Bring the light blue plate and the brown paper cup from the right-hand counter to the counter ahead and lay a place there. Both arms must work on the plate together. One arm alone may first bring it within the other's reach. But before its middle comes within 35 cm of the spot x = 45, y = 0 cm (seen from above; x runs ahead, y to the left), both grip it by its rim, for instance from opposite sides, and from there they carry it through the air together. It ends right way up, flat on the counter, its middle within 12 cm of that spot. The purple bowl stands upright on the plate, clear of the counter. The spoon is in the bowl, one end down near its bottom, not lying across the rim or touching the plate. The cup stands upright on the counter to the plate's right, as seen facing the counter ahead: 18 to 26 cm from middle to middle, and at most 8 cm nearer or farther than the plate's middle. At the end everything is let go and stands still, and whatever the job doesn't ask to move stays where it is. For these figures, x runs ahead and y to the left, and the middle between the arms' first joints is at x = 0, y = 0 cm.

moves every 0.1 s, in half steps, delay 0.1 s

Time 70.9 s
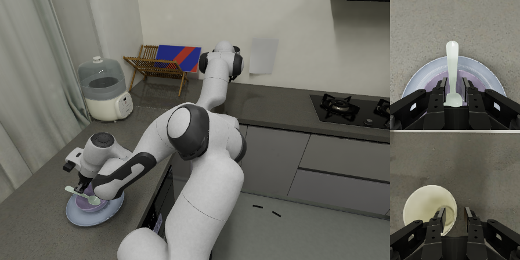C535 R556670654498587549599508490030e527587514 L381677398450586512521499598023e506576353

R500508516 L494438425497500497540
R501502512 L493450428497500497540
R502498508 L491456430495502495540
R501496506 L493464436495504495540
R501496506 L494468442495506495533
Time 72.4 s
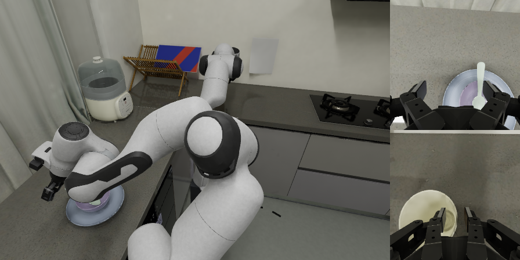C535 R556671656498586550599508489030e527591516 L375654377450585512519497598085e513570340

L503506479493504498500
L502508483493504498500
L505510485493506498500
L505512485493506498500
L505512486493506498500
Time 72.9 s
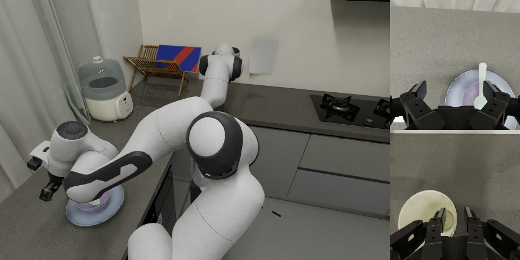C535 R556671656498586550599508489030e527591516 L375653376449585512519498598085e514570340

L505512485493504498500
L505512486493504498500
L505512485493504498500
L505514486493504498500
L505514486493504496500
L505514486493504496500
L505514486493504498500
L503512485493504498500
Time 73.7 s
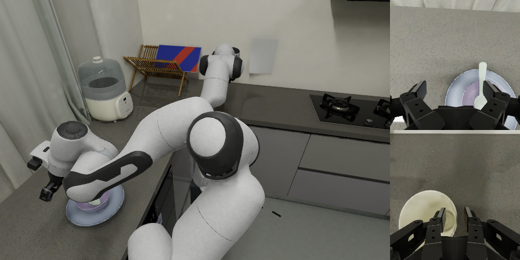C535 R556671656498586550599509489030e527591516 L375653376450586512519498598085e514570340

L503512485493504498500
R500500498500498500470 L503512485493504498500
R500500498500498500470 L503512485493504498500
R500500498500498500474 L503512485493504498500
R500500498500498500483 L503510487495504497500
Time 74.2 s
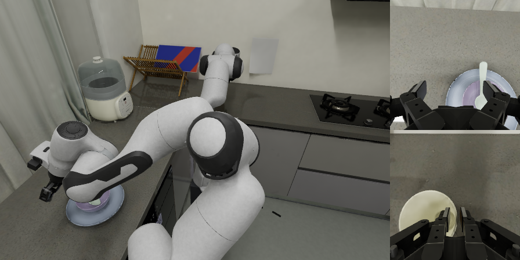C535 R556671656498586550599509489013e527591516 L375653376450586511520499598085e514570340

R500500498500498500492 L502508491
R500500498500498500493 L499504496
R500500498500498500493
hold
hold
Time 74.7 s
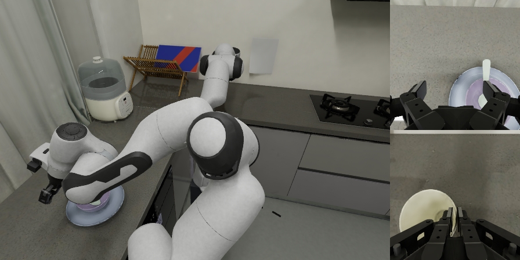C535 R556671656497586550599509490008e528591516 L376654374450586510521500598085e514570340

hold
hold
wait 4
R500494498
R500488498
R500472490
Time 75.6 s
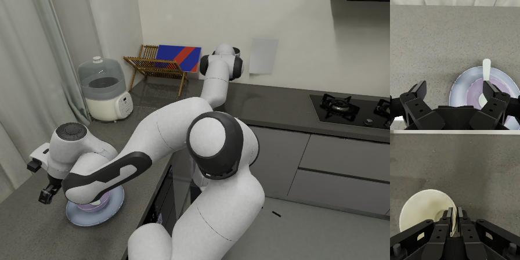C535 R556671656497586551599509490008e528591515 L376655374451586510521501598085e514570340

R498456482
R493444454
R487436427
R481442402
R479448386
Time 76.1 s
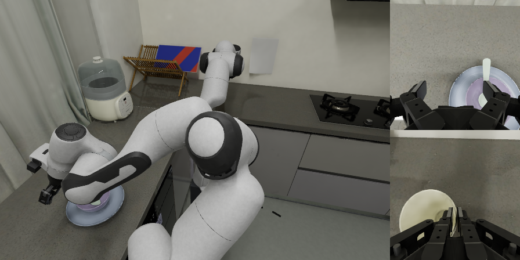C535 R556665654498586551599508491008e527586512 L376655374451587510521500598085e513570340

R477458388
R477462386
R478468390
R480470398
R484476415
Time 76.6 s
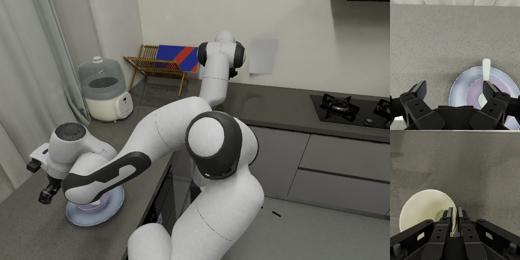C535 R554658638497587549599509491008e525572501 L375655374451587511521500598085e513570340

R487478427
R487482437
R489484445
R490486451
R492486457
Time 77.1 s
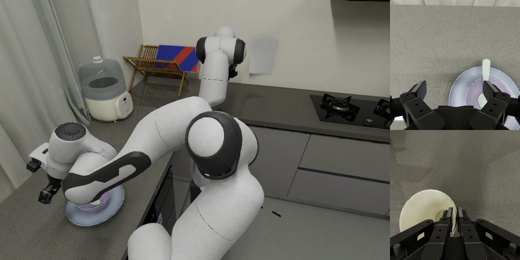C535 R552655629497587549599509491008e523565493 L375655374451587511521500598085e513570340

R493486461
R494488468504504501493
R494488468504504501493
R494488468504504501493
R495490470
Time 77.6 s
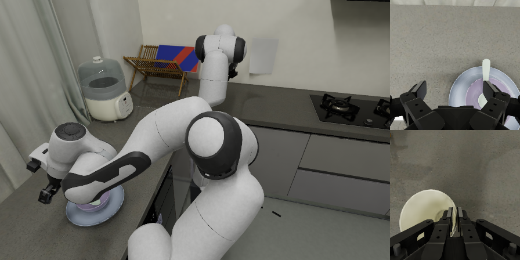C535 R552654625497587549599509491008e522563489 L375655374451587511521500598085e513570340

R496492476
R497494480
R498494484
R497494486
R497494486
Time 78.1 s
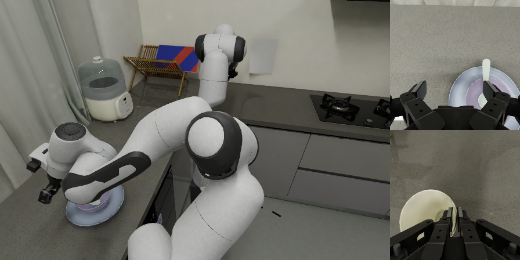C535 R551653623496587549599509491008e522562488 L375655374451587511521500598085e513570340

R497494486
R497494486
R499494488
R499494488
R497496488
R498496490
R498498490
R498498492
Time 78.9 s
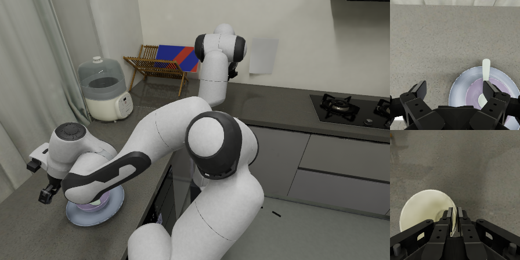C535 R551653623497587550599509491008e522561487 L375655374451587511521500598085e513570340

R498496492
R498496492
R498496492
R500496492
R500496492
R498498492
R499498494
R499498494
R499498496
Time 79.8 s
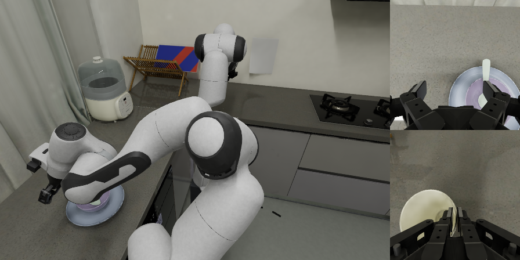C535 R551653622497587550599509490008e522561487 L375655374451587511521500598085e513570340

R499498496
R499498496
R499498496
R499498496
R499498496
R499498496
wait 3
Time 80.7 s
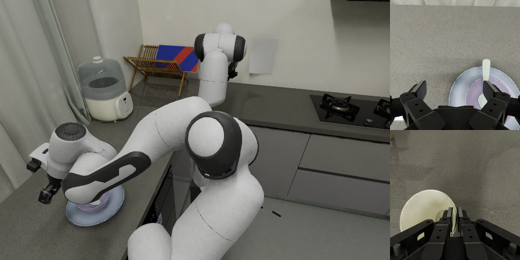C535 R551652622497586551599509490008e521561486 L375655374451587511521500598085e513570340

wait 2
R486502501500496500493e496500501
R447500500500488498493e487496497
R382500497498474499493e473492490
R308498489498460499493e456484480
R235498469496444499493e441478467
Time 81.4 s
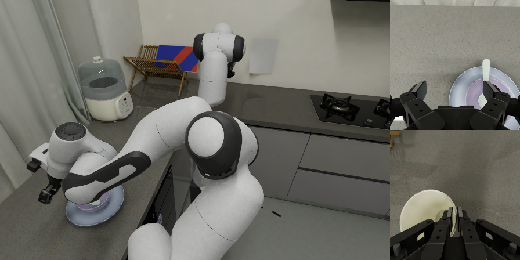C535 R542653622494586550600509497008e519560485 L375655374451587511521500598085e513570340

R295496467496456501493e454482470
R265496439494448499493e451478458
R235498405493434498493e450476444
R295500416493448498493e462480454
R246500378494436499493e459478440
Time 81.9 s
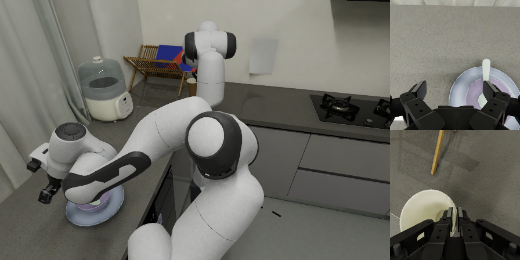C535 R494653615478587544594508532008e510557480 L375655374451587511521500598085e513570340

R217500332493420498493e461476425
R287500358494436499493e473480439
R261500311494426499493e478480425
R258502262495414497493e487478413
R322502308495432497493e494484432
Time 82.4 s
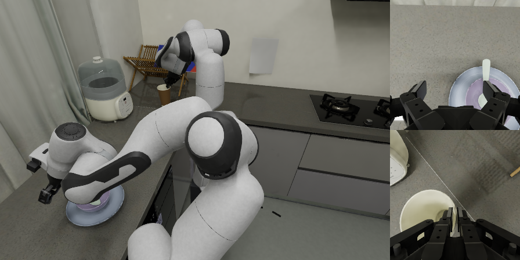C535 R445653588462588529571508570008e502553469 L375655374451587511521500598085e513570340

R313502261496424499493e502484421
R324504221496414501493e515484416
R377504281496432501493e518488436
R383504242498424500493e529490431
R403506217498418500493e541492432
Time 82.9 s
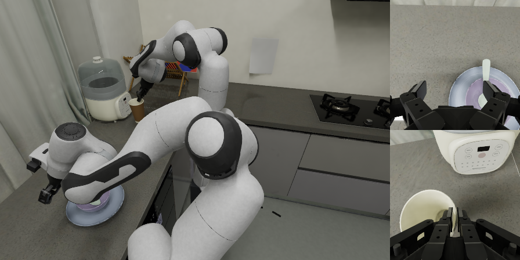C535 R408655543453588506529509595008e502551456 L375655374451587511521500598085e513570340

R437504283496436501493e535494450
R451504263497432503493e546494452
R472504256497428503493e553496456
R486506236497422503493e561498461
R502506242497426503493e564500466
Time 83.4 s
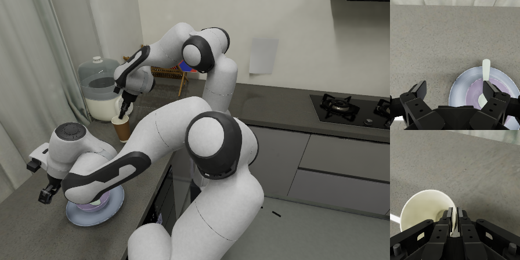C535 R394657496454588485482508598008e507550446 L375655374451587511521500598085e513570340

R519504278497436503493e560502475
R527502331497450503493e552502483
R525498391497466503493e539502491
R519496442496480501493e524502496
R510494473494488499493
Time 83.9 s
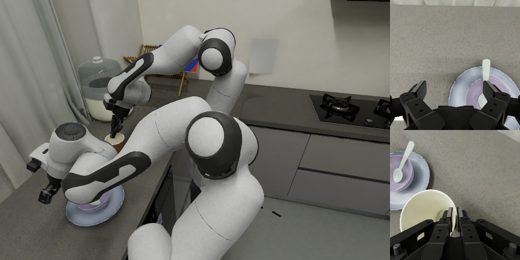C535 R395659461460587470450507586008e516550442 L375655374451587511521500598085e513570340

R505494486494494499493
R502494489494496499493
R502494489494496499493
R502494491493496498493
R502494491495498497493
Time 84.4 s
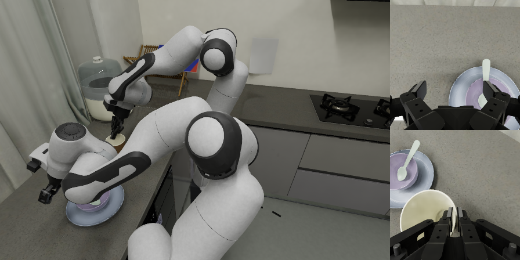C535 R396659460460587469448506585008e517550442 L375655374451587511521500598085e513570340

R502494491495498497493
R502494491495498497493
R502494491495498497493
R502494491495498497493
R502494491495498497493
R501494494
R499494496
R497496497
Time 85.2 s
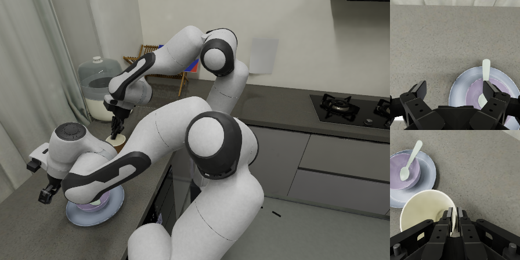C535 R397659459461586468447508584008e517550441 L375655374451587511521500598085e513570340

R495496497
R495498497
R496498499
R496498499
R496498499
R496498499
R496498499
R496498499
R496498501
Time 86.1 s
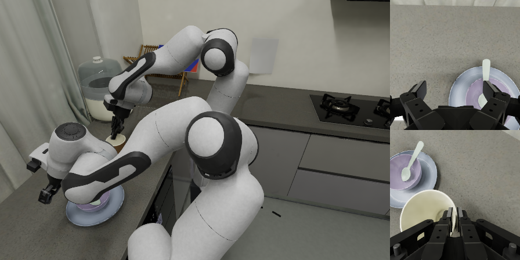C535 R397658458461586467447508584008e517550442 L375655374451587511521500598085e513570340

hold
hold
hold
hold
R498508500
R498514500
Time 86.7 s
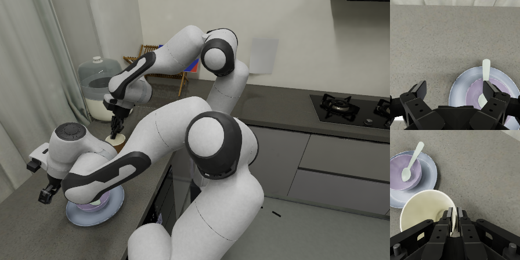C535 R397658459462586467447508584008e517550442 L375655374451587510521500598085e513570340

R498532500
R498548500
R496558501
R495562503
R495558505
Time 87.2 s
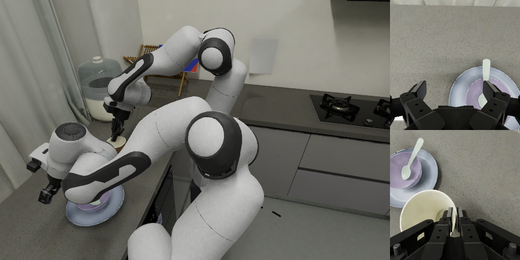C535 R397662458464587466447511584008e515550443 L375655374451587510521500598085e513570340

R496552507
R498542509503500505493
R498534509503500505493
R498526509504500507493
R498522509504500507493
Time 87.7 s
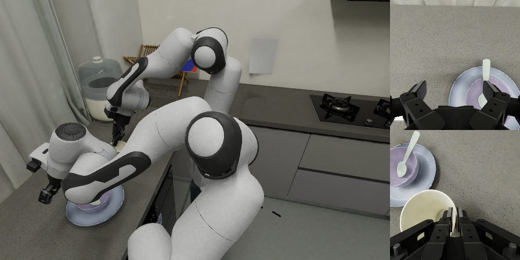C535 R397669458464587465447512584008e509550445 L375655374451587510521500598085e513570340

R498518509503500505493
R500516508505500505493
R500514508505500505493
R499512506505500505493
R500512508505500505522
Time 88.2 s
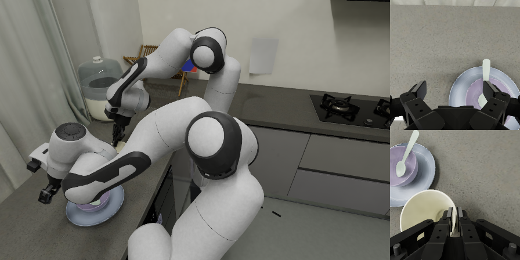C535 R396669458464586465447512584008e508550445 L375655374451587510521500598085e513570340

R500510510505500505522
R506496515505500505521
R513484520505500505512
R521460528505500505500
R533440533505500505500
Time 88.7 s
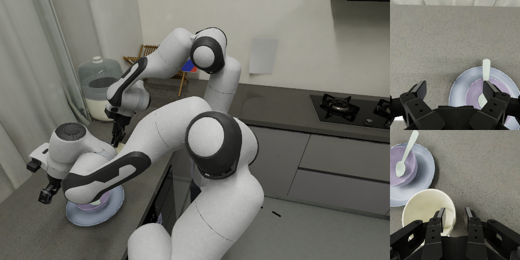C535 R396669459463586465447511584030e510550445 L375655374451587510521500598085e513570340

R541418535503500503540
R546406536501502504540
R545408532500502502540
R541416527500502502540
R531438519500502502535
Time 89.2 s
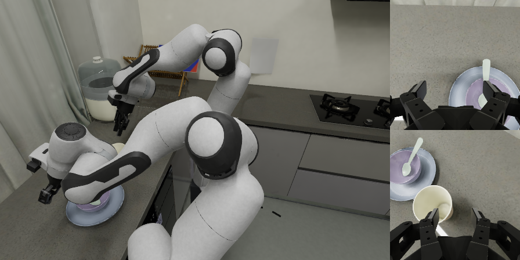C535 R401655465462586466446510584055e521550442 L375655374451587510521500598085e513570340

R521458511502502501526
R514480507502502500518
R511494502502500500509
R509500502
R507502502
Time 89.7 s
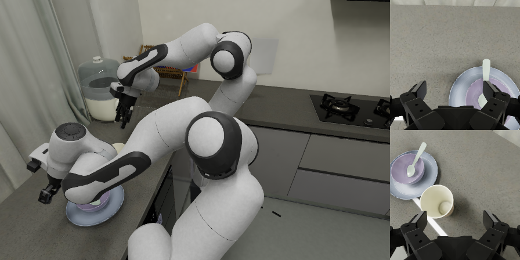C535 R404648467462586466447509584085e527551439 L375655374451587510521500598085e513570340

R507502502
R507502502
R507502502
R507502502
R507502502
R504500501
R504500499
R503500497
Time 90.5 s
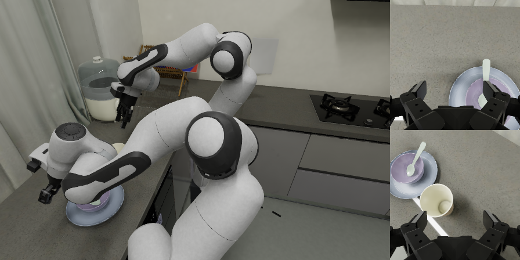C535 R404648467462586466447509584085e527551438 L375655374451587510521500598085e513570340

R503502497
R503502497
R503502497
R503502497
R504502499
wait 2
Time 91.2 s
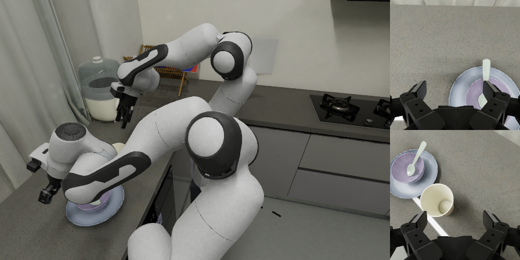C535 R405648467462586467447509584085e528552438 L375655374451587510521500598085e513570340

hold
hold
hold
hold
hold
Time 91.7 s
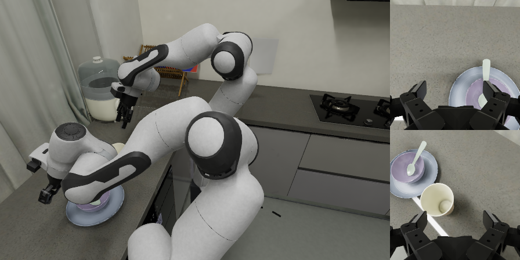C535 R405648467462586467447509584085e528552438 L375655374451587510521500598085e513570340

hold
hold
hold
hold
hold
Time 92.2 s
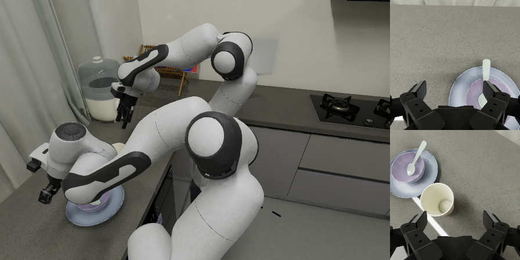C535 R405648467462586467447509584085e528552438 L375655374451587510521500598085e513570340

hold
hold
hold
hold
hold
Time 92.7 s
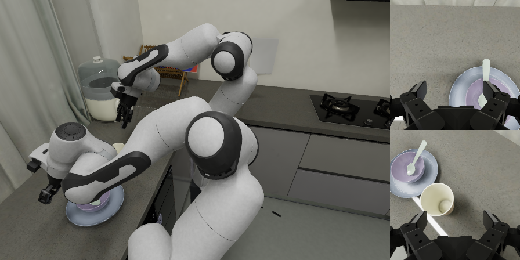C535 R405648467462586467446509584085e528552438 L375655374451587510521500598085e513570340

done
